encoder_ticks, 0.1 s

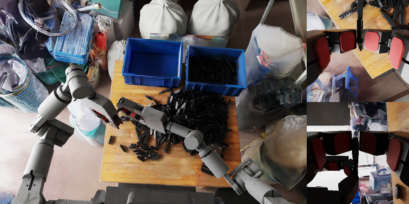R joints -65 94 47 -78 -115 -30 -142, 531 238 127, 39 91 -17, -8 -15 -99, 2. L joints -155 -81 135 -88 -65 120 -33, 433 266 123, -7 -13 -99, -52 -84 15, 2. Camera 41 17 1291, 41 3 -91, 6 -100 0
1307,3122,2586,1162,743,1707,438,2,290,1127,3583,1047,1307,3417,1667,2

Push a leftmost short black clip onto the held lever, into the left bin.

1298,3127,2583,1156,722,1708,446,0,304,1146,3496,1132,1288,3404,1772,1
